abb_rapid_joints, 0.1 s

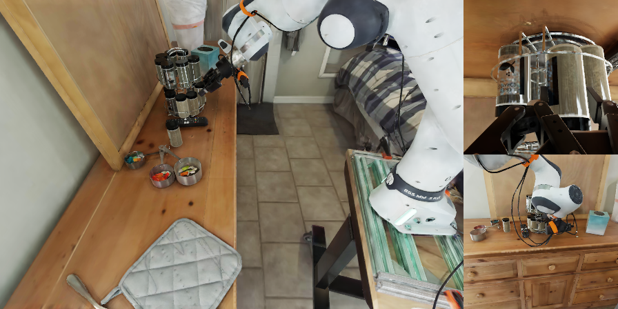R joints -4 44 -36 -92 92 121 -113, 725 -296 93, 70 37 -61, -45 89 2, 43. Camera 392 511 545, 18 -70 -69, -97 -24 -1
MoveAbsJ [-4.1,43.7,-35.7,-92.0,91.7,120.5,-112.8], vmax, fine, tool0;
g_MoveTo 42.8;

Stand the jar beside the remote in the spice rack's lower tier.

MoveAbsJ [-3.7,46.9,-36.1,-89.2,90.5,122.6,-111.1], vmax, fine, tool0;
g_MoveTo 3.0;
